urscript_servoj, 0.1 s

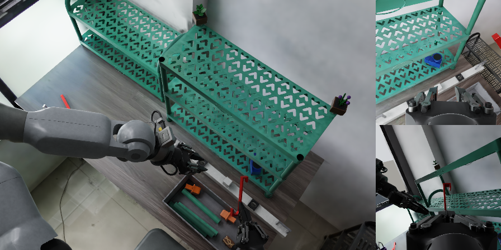R joints 5 16 -82 126 78 32 1, 421 -23 339, 62 79 -2, 73 -58 -35, 4. L joints -71 -28 112 -123 -114 29 -13, 456 136 318, 46 -45 -77, -58 -81 13, 36. Camera 155 -40 1320, 34 27 -90, 62 -79 0
servoj([0.0909, 0.2819, -1.4399, 2.1997, 1.3691, 0.5572, 0.0205]) # right
rq_move(245) # right
servoj([-1.2360, -0.4851, 1.9629, -2.1383, -1.9901, 0.5029, -0.2269]) # left
rq_move(152) # left

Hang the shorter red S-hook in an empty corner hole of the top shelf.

servoj([-0.0033, 0.3459, -1.4824, 2.0657, 1.3498, 0.7163, -0.1051]) # right
rq_move(255) # right
servoj([-1.1932, -0.5311, 1.9292, -2.1900, -2.1279, 0.3874, -0.3738]) # left
rq_move(153) # left
